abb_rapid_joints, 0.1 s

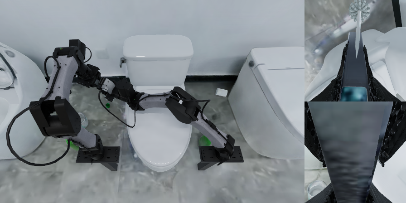R joints 63 144 105 34 -2 -17, 322 318 539, 44 90 -9, 87 -40 29, 26. L joints 6 85 83 -74 9 -61, 305 316 593, 25 -13 -96, 87 -41 28, 33. Camera -195 38 1228, 52 0 -85, 0 -100 0
T_ROB_R: MoveAbsJ [62.6,144.4,105.3,34.2,-2.0,-16.6], vmax, fine, tool0;
T_ROB_R: g_MoveTo 26.3;
T_ROB_L: MoveAbsJ [5.7,85.4,83.5,-74.0,8.8,-60.9], vmax, fine, tool0;
T_ROB_L: g_MoveTo 32.8;

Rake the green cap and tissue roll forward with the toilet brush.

T_ROB_R: MoveAbsJ [62.7,144.7,105.1,34.6,-1.4,-16.6], vmax, fine, tool0;
T_ROB_R: g_MoveTo 0.0;
T_ROB_L: MoveAbsJ [5.7,85.3,83.4,-74.0,8.9,-60.9], vmax, fine, tool0;
T_ROB_L: g_MoveTo 70.0;
